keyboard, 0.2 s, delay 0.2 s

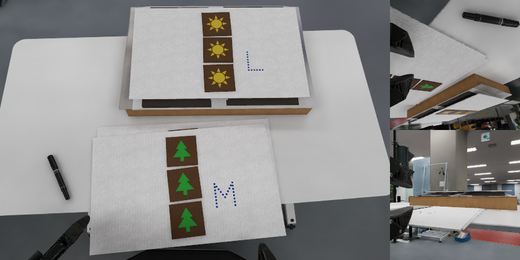R 175 810 -7, -31 0 95, 0 100 0, 32. L -262 764 51, 46 49 74, 48 -84 26, 29. Camera 867, 1 93 36, 100 -1 0

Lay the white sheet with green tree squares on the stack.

L> d10 f4 s13 i2 l3
